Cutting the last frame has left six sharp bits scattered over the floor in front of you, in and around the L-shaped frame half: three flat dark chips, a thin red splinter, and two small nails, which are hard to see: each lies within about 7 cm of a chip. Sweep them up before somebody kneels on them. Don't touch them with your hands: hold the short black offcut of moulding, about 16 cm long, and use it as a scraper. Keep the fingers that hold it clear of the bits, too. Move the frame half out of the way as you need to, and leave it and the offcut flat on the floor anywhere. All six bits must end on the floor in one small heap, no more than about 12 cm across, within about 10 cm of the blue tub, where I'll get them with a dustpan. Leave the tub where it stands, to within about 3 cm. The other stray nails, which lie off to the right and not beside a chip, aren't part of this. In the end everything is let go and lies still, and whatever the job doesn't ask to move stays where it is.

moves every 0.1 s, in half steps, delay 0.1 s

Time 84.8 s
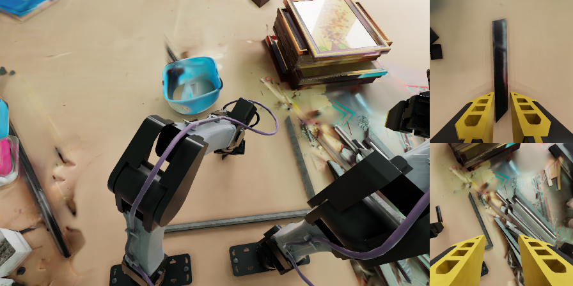C561 R602602318512589543596501472045 L511668341500594535600503492020

L513504496497502495490
L511502494495502495490
L510500492495502495490
L508500489495502495490
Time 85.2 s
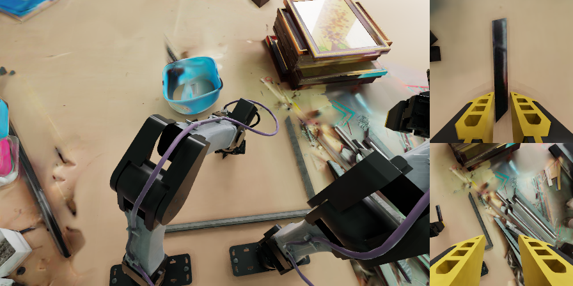C561 R602602318512589543596501472045 L512669342500593536600503493020

L510500490495502495490
L510500490493502495490
L508500489493502495490
L508500489495502495490
L508500489495502495490
L510500490493502495490
L510500490493502495490
L510500490495502495490
L508500489495502495490
L510500490493502495490
L508500489495502495490
L510500490495502495490
L510500490495502495490
L508500489493502495490
L508500489495502495490
L508500489495502495490
L510500490493502495490
L508500489493502495490
L510500490495502495490
L510500490495502495490
L510500490493502495490
L510500490493502495490
L510500490495502495525
L510500490495502495525
L508498489495502495521
L510496490495504495500
L510496490495504495500
